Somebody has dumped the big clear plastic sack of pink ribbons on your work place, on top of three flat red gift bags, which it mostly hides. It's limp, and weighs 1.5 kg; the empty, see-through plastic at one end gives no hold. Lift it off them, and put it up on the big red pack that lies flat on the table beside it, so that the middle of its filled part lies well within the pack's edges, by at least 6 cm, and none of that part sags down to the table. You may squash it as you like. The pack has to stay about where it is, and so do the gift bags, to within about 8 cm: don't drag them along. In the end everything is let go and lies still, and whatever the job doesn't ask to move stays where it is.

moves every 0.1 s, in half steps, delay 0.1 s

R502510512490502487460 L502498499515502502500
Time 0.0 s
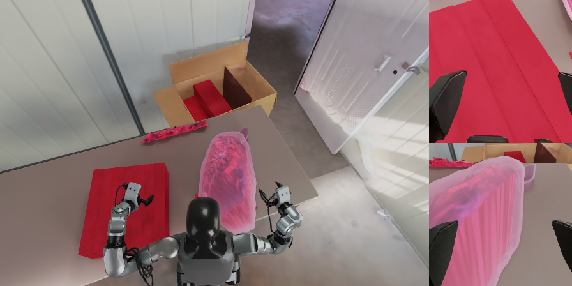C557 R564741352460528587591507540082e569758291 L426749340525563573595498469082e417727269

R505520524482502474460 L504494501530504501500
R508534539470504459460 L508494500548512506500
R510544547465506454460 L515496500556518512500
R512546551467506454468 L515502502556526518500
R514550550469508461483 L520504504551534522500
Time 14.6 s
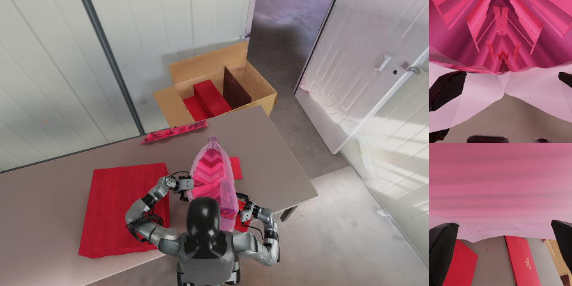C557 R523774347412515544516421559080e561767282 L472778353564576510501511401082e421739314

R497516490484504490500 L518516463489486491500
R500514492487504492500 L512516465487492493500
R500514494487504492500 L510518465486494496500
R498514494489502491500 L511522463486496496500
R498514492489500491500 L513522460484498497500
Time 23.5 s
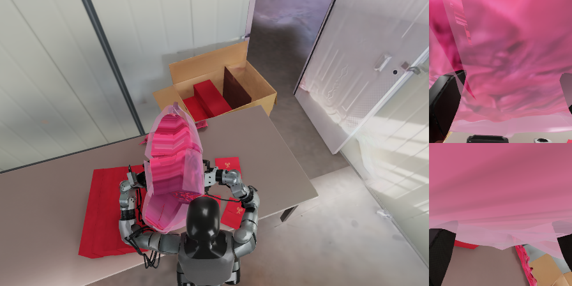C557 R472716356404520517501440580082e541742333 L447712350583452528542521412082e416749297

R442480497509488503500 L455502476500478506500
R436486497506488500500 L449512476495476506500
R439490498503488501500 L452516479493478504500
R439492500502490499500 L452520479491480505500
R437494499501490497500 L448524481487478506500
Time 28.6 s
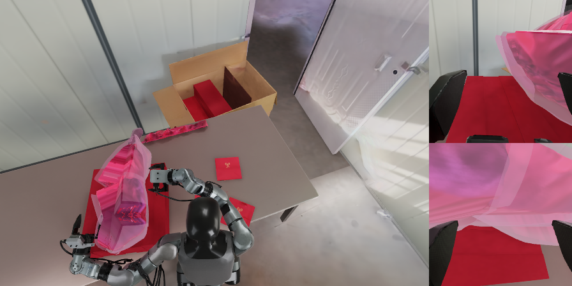C557 R433725354411544513499470595082e508727331 L378741312496477597600492502082e423749261

R553494521506506505500 L451512409503452484500
R559496528506508505500 L457508402503450484500
R562496531508508504500 L460504399503450484500
R566496536508510506500 L465500394502448485500
R569498539508510506500 L468498391502448487500
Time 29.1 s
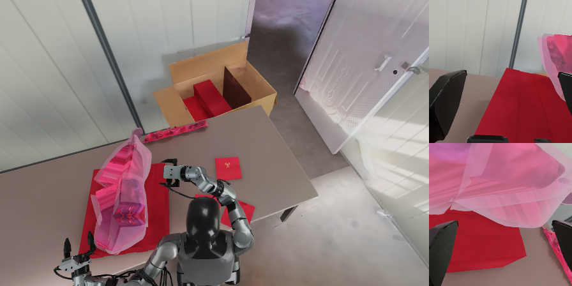C557 R445722360410538521506464593082e517730335 L371743296465478591593481531082e430750253

R562498537506510506500 L474498397502452487500
R554496533506508506500 L477496407503456489500
R531500520503504503500 L485496438500470494500
R516502510 L488496462499482496500
R503506501 L493498477499490498500
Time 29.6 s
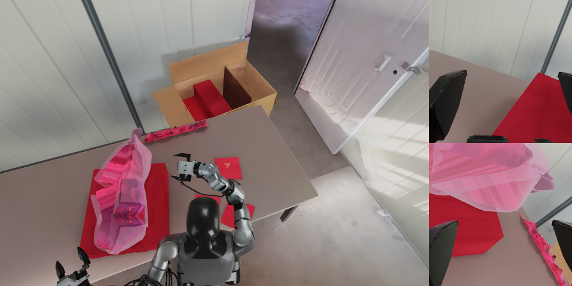C557 R456721367410533529513458590082e526734336 L367743281442480579581474553082e437750248

R503508501 L493500477499490498500
R503508503 L493500477499490498500
R503508503 L493500479499490498500
R503508503 L495500483500494500500
R503506503 L496502489
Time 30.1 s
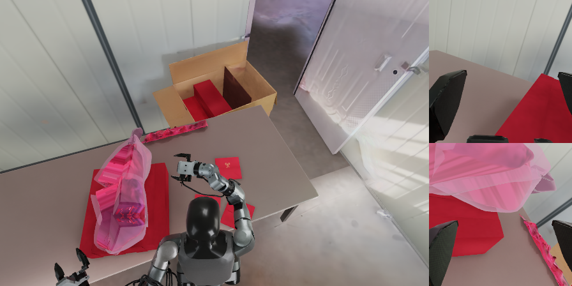C557 R456721366410533528513458590082e526734336 L367742280440480577579474555082e437750247

R501504502 L498502492
hold
hold
hold
hold
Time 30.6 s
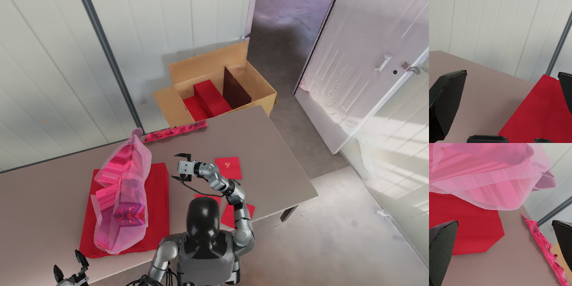C557 R456722367410534528513459590082e526734336 L367743278439480576578474556082e437750247

hold
hold
hold
hold
hold
